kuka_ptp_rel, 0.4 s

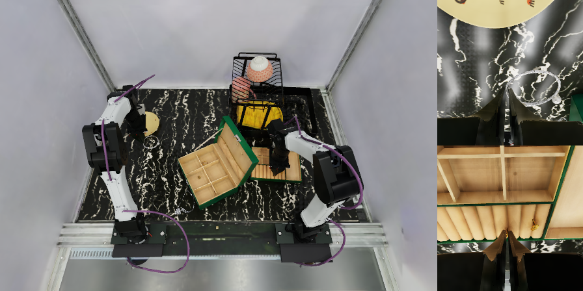R joints 16 96 56 -47 1 22, 242 -228 36, 6 -1 -100, -10 -99 1, 3. L joints 5 122 99 -64 0 -3, 385 342 70, 6 0 -100, 15 -99 1, 3. Camera -167 -3 955, 51 1 -86, 0 -100 -1

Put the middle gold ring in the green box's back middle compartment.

R: PTP_REL {A1 0.27, A2 -4.01, A3 6.12, A4 -10.11, A5 0.38, A6 0.24}
R: GRIP(0.0)
L: GRIP(0.0)
